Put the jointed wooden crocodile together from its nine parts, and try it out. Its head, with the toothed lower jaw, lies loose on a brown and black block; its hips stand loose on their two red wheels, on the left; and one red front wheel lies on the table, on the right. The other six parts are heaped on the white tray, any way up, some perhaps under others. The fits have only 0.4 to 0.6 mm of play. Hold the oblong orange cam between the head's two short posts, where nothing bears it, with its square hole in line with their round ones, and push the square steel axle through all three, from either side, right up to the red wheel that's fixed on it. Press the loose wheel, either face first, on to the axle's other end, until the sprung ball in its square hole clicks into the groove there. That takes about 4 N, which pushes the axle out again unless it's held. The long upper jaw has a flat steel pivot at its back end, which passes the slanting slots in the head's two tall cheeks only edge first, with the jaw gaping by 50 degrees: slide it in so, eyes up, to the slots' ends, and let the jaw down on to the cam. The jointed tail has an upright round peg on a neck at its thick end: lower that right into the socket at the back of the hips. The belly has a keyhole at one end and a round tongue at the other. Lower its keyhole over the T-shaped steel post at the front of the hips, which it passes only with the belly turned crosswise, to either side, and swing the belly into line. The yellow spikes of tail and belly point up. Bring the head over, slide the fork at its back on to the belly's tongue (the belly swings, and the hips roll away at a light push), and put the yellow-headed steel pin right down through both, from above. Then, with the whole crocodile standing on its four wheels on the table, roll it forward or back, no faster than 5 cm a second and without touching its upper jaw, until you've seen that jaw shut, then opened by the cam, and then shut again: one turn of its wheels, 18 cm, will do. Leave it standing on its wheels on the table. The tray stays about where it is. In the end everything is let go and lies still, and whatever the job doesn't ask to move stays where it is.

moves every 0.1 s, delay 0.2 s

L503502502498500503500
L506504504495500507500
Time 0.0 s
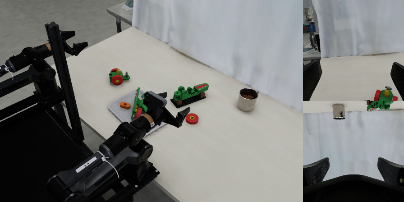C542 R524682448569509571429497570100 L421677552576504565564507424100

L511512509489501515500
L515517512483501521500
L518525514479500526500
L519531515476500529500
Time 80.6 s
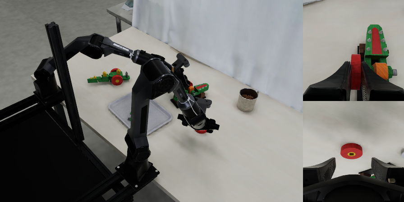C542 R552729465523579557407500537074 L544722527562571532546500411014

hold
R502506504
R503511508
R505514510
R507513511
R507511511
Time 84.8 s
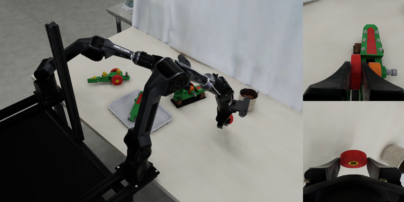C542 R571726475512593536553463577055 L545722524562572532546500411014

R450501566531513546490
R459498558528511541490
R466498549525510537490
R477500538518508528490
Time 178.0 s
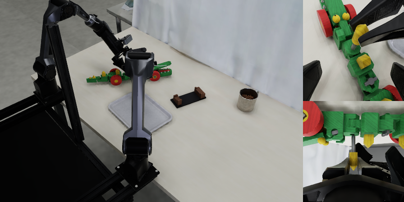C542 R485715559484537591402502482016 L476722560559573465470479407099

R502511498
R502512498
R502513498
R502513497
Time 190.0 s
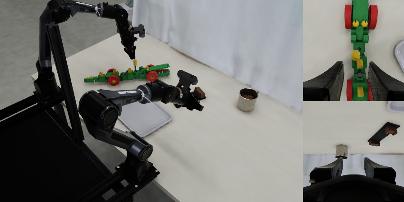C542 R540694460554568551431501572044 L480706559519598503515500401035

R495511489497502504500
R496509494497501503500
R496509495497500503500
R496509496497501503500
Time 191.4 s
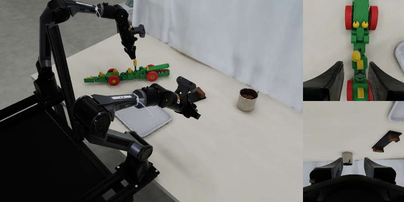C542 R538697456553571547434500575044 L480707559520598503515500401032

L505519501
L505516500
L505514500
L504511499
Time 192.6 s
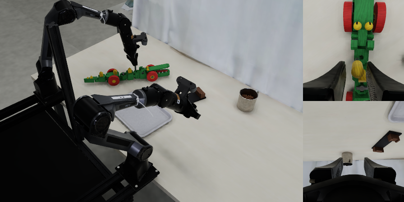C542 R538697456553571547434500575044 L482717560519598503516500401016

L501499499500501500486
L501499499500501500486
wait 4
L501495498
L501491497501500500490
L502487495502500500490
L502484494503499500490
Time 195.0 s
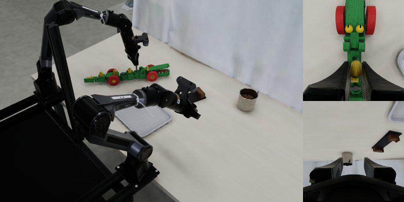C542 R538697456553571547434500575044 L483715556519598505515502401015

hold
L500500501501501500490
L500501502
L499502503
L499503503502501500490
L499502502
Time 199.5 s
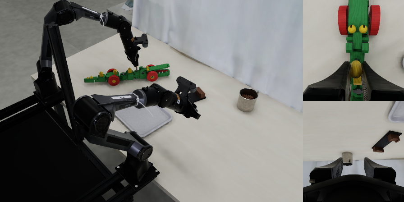C542 R538697456553571547434500575044 L483717557520598508515505401015

L500503499
hold
hold
hold
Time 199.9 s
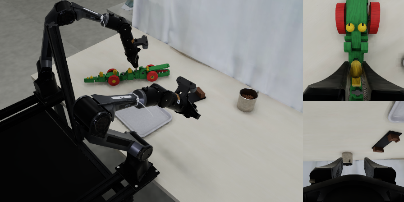C542 R538697456553571547434500575044 L483719557519598508514505401015

hold
L500501500
L500503500
L499505500
L499506501
L499506501
L499506501
L499504501
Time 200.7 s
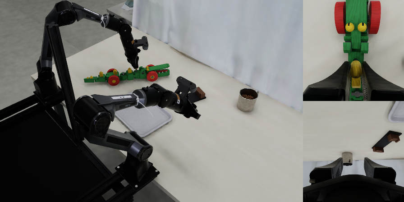C542 R538697456553571547434500575044 L483721557519598508514505401015

L499503501
L499501501
hold
hold
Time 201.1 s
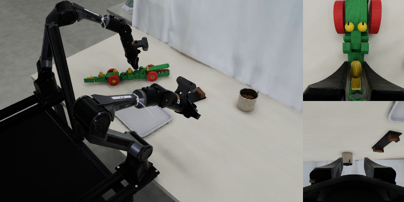C542 R538697456553571547434500575044 L483721557519598508514505401015

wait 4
L499505501
L500509501
L500511501
L500511501
L500510500
L500510500
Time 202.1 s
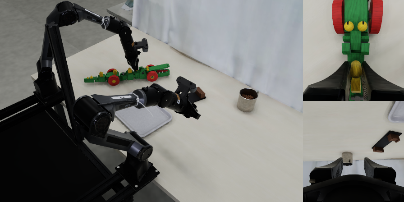C542 R538697456553571547434500575044 L483723557520598508514505401015

L500510500
L500509500
L500509500
L500509500
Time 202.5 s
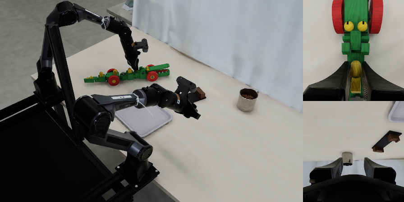C542 R538697456553571547434500575044 L483723557520598508514505401015

L500509500
L500509501
L500509501
L500509500
L500509500
L500508500
L500508500
L500508500
L500508500
L500508500
L500508501
L500508501
L500508500
L500508500
L500506500
L500503500
L500503500500500500514
L500504500499500501512
L499504500499500501509
hold
L501496501
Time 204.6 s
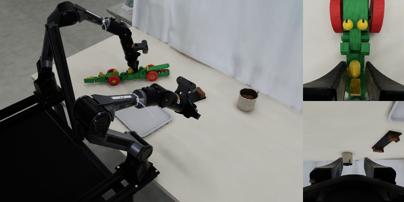C542 R538697456553571547434500575044 L482726557518598507514505401026

L502495501
L501495500
L501496500
L501496500
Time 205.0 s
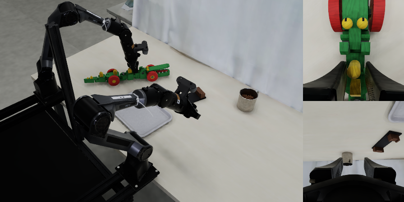C542 R538697456553571547434500575044 L482726557518598507514505401026

L501496500
L501497500
L502497501
L502497501
L501497501
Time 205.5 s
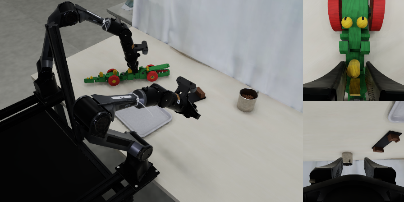C542 R538697456553571547434500575044 L482726557518598507514504401026

hold
hold
hold
hold
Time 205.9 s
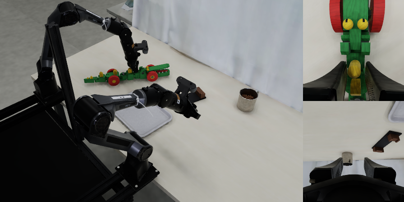C542 R538697456553571547434500575044 L482725557519598507514505401026

hold
L499493499
L497486498
L497477499
L498473500
L499475501500500500474
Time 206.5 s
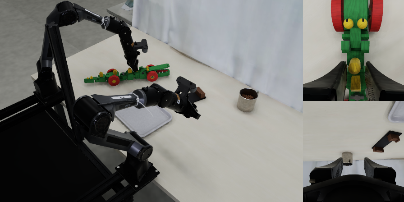C542 R538697456553571547434500575044 L482722557519598507514505401026

L500479502500500500474
L501490500500500500488
L502499499
L502506499
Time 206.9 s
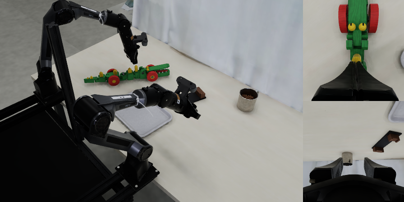C542 R538697456553571547434500575044 L482714557519598507514505401000

L502508499
L502508499
L502508499
L501508499
L501508499
L500508499
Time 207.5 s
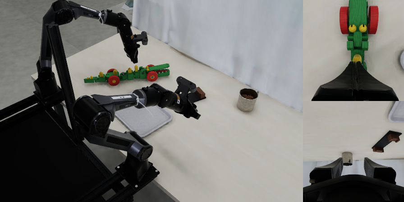C542 R538697456553571547434500575044 L483714557520598508514505401000

L500507499
L499506499
L499504499
L499502500
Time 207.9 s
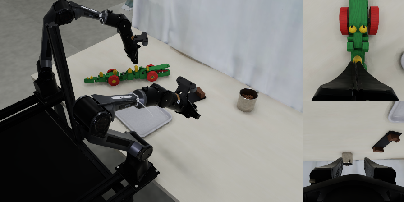C542 R538697456553571547434500575044 L483715557520598508514505401000

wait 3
L500503500
L500505499
L500507499
L500507499
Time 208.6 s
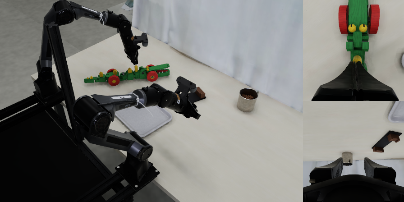C542 R538697456553571547434500575044 L483716557520598507514505401000

L500506499
L500505499
L500505499
L500506499
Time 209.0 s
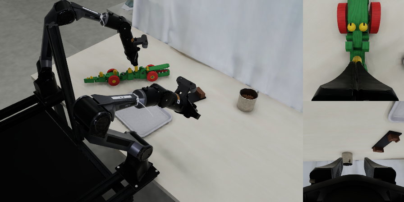C542 R538697456553571547434500575044 L483718557520598508514505401000

L499507499
L499508499
L499509499
L499510499
L499510499
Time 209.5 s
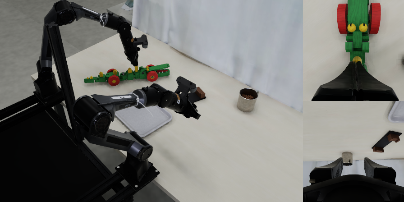C542 R538697456553571547434500575044 L483718557520598508514505401000

L499510499
L499510499
L499510499
L499510499
L499510499
L499510499
L499510499
L499510499
L499510499
L499510499
L499510499
L499510499
L499505499
L499501499
L499498499
L499496499
L499497499500500502528
L499497499500500501528
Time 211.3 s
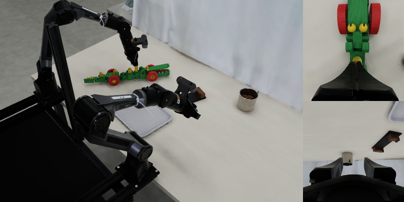C542 R538697456553571547434500575044 L483718557521598508514505401000

L499497499500500501519
L500497500
L500497500
L500497500
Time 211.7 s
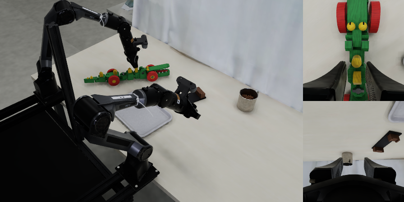C542 R538697456553571547434500575044 L482718557520598507514505401027

L501497500
L501497500
L501497501
L501504500
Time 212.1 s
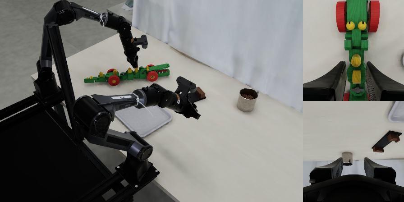C542 R538697456553571547434500575044 L482718557519598507514504401027

L501510500
L502515499
L502518500
L501518500
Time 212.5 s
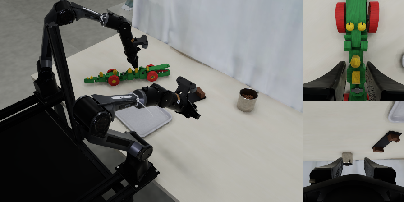C542 R538697456553571547434500575044 L483719557519598507514504401027

L501517500
L500512500
L499508500
L499506500500500500473
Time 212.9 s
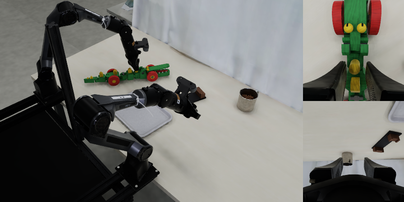C542 R538697456553571547434500575044 L484723557519598507514504401027

L499505500500500500473
L498505500500500500486
L498505500500500500486
L499504500500500500486
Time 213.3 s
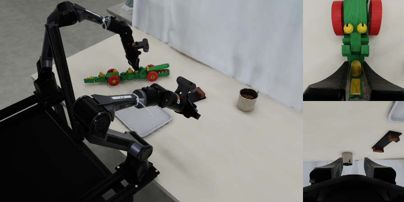C542 R538697456553571547434500575044 L484723557520598507514505401015

L499504500
L499504500
L499504500
L499504500
L499504500
L499504500
L499504500
L499504500
L499504500
L499504500
L499504500
L499504500
L499504500
L499504500500500501514
L499504500500500501514
L499504500500500501511
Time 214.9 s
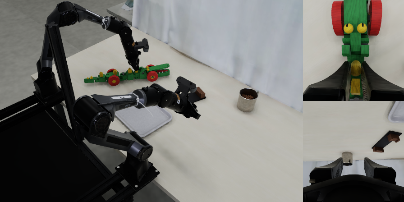C542 R538697456553571547434500575044 L484724557520598508515505401021

hold
L501496500
L501496500
L498481499
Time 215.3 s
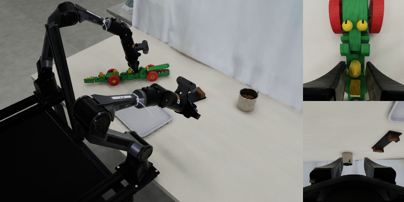C542 R538697456553571547434500575044 L483725556519598507515505401027

L495466498
L491462498497493499500
L489464500495485497500
L485477500489468495473
L482486500484454494473
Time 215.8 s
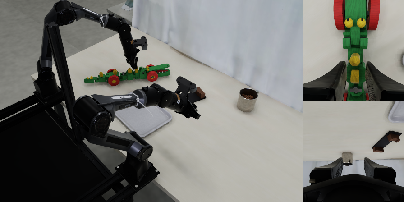C542 R538697456553571547434500575044 L480716556519598507523502403021

L477493499480444494486
L477495498479441494500
L479494498479440494500
L481494499479439493500
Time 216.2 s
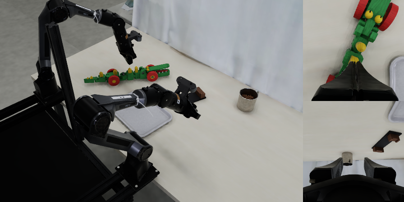C542 R538697456553571547434500575044 L474714556521598501567487427000

L483494499480443494500
L484494499481446494500
L490498499485459495500
L494501499488469496500
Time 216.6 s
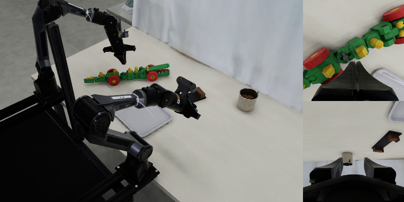C542 R538697456553571547434500575044 L467714556526597496595474485000

L501506499493484497500
L505509498497493498500
L505506499
L503505499
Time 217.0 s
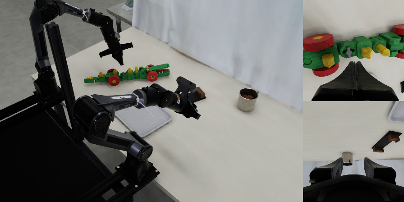C542 R538697456553571547434500575044 L466715556530595495595471512000

L501503499
L500502498
L500502498
L500502498
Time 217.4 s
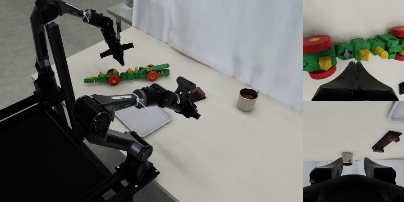C542 R538697456553571547434500575044 L467716556530595495595471513000

L500502498
hold
hold
hold
hold
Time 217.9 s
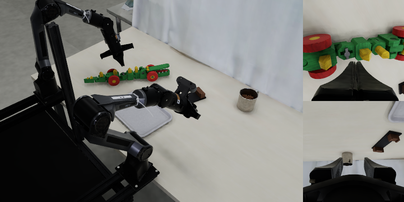C542 R538697456553571547434500575044 L467716555530595495595471513000

L503508499
L507516499
L508521499
L508521499
L507517499
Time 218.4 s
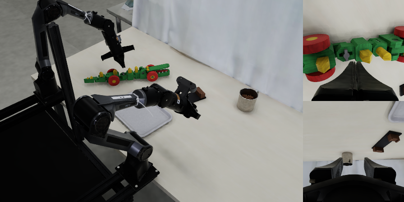C542 R538697456553571547434500575044 L468722555530595494595471514000

L506515499
L507509500501502499500
L508505501
L509502502
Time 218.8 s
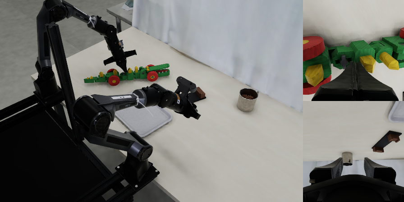C542 R538697456553571547434500575044 L470726555530595494595471514000

L511499503
L514496504
L515495504
L516496505
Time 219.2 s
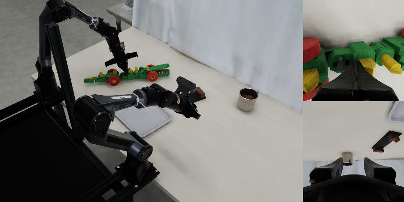C542 R538697456553571547434500575044 L471728554529595494595472513000

L515496505
L515496505
L516496505
L516495505
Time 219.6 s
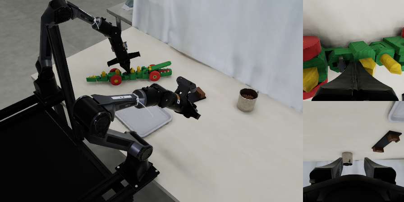C542 R538697456553571547434500575044 L475728555529595493595472514000

L516496505
L515496505
L515496505
L515496505
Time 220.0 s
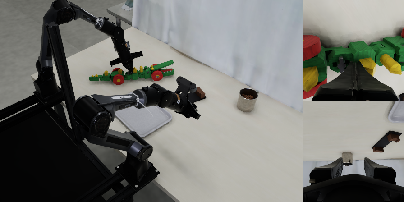C542 R538697456553571547434500575044 L478728555529595493595472513000

L515495505
L516495505
L516496505
L515496505
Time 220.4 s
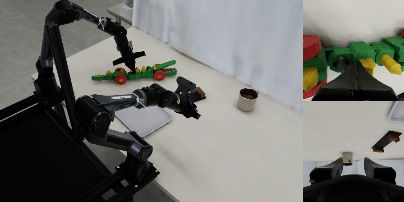C542 R538697456553571547434500575044 L481728556529595493595472513000

L515496505
L515496505
L515496505
L515496505
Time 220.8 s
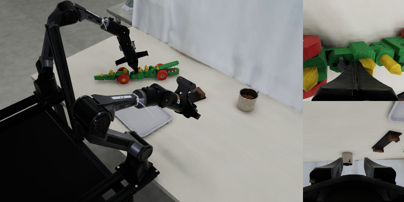C542 R538697456553571547434500575044 L484728557529595493595472513000

L514496505
L514496505
L514496505
L511496504
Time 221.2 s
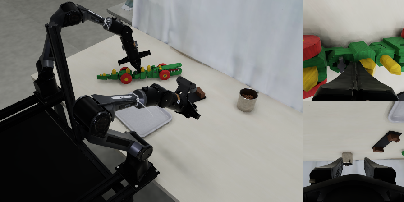C542 R538697456553571547434500575044 L487728557529595493595472513000

L508496503
L506496503
L505496503
L505496503
